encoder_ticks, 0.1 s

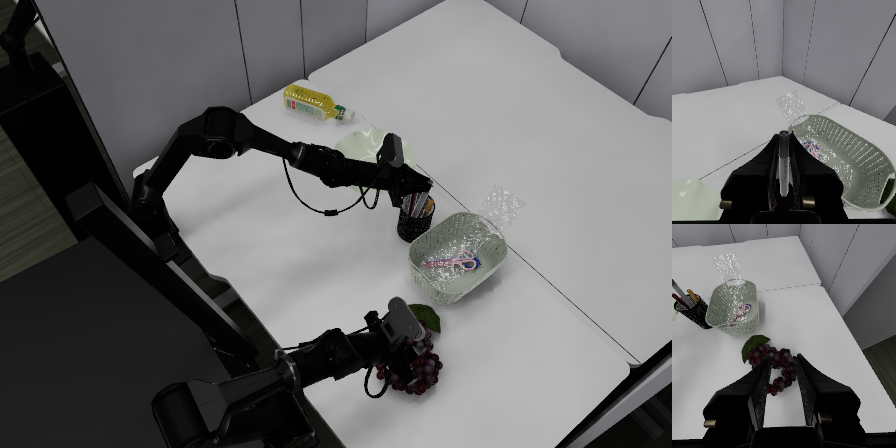R joints -3 53 -27 -2 22 2, 264 -329 219, 76 -6 -65, -10 -100 -2, 31. L joints -34 127 -90 2 -17 -2, 533 -37 196, 80 -53 -27, -54 -84 3, 13. Camera -105 -611 1259, 32 46 -83, 82 -57 0
2018,2650,1737,2028,2302,2071,31,1665,3495,1023,2065,1853,2027,13

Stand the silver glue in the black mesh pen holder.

2018,2650,1737,2028,2302,2071,32,1662,3527,1053,2050,1806,2039,0
